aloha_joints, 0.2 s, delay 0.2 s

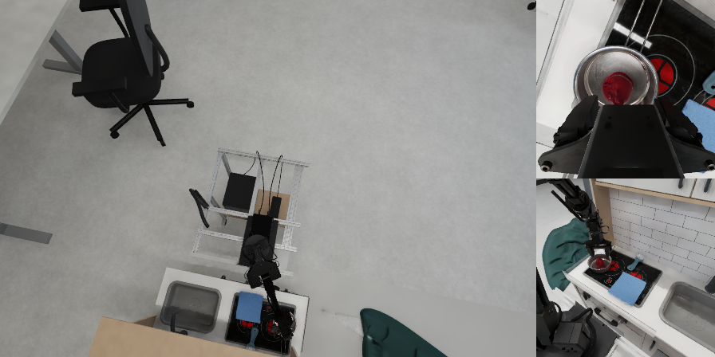R joints 31 19 23 -1 48 4, 275 156 138, 1 -2 -100, 45 -89 2, 52. Camera 110 68 1434, -32 -6 -94, -17 99 0
[0.540, 0.324, 0.404, -0.025, 0.843, 0.077, 1.00]

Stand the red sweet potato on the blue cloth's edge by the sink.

[0.558, 0.328, 0.403, -0.015, 0.836, 0.083, 1.00]
